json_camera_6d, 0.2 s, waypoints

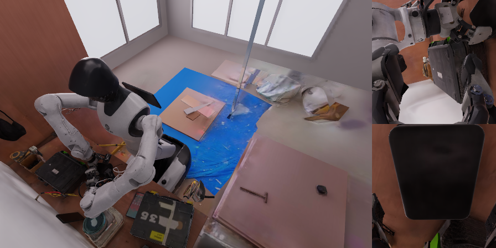R -625 315 1324, 17 65 74, -7 76 -65, 120. L -555 298 1101, -36 -43 83, 21 83 52, 65. Camera 1278, 0 -65 -76
{"right": {"position": [-0.625, 0.315, 1.324], "rotation": [0.982, -0.058, -0.179, -0.074, 0.756, -0.651], "gripper": 0.120}, "left": {"position": [-0.555, 0.298, 1.101], "rotation": [0.911, -0.360, 0.202, 0.211, 0.826, 0.523], "gripper": 0.065}}

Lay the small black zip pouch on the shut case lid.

{"right": {"position": [-0.623, 0.322, 1.333], "rotation": [0.982, -0.059, -0.179, -0.073, 0.758, -0.648], "gripper": 0.120}, "left": {"position": [-0.555, 0.298, 1.101], "rotation": [0.910, -0.361, 0.202, 0.211, 0.826, 0.523], "gripper": 0.066}}
